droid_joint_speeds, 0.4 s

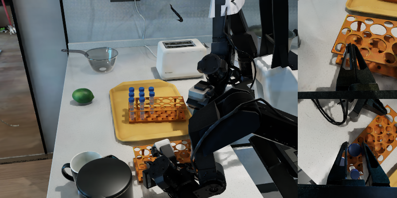R joints 60 124 -70 -18 -19 -2, 296 97 156, 46 49 -74, 73 -68 0, 21. L joints -9 140 -52 -69 -52 34, 430 120 67, 38 -88 -30, -92 -38 -4, 0. Camera 491 745 658, -8 -85 -51, -100 10 0

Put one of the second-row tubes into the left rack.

[-0.05, 0.16, 0.09, -0.26, 0.03, -0.03, 0.90, 0.00, 0.00, 0.00, 0.00, 0.00, 0.00, 1.00]
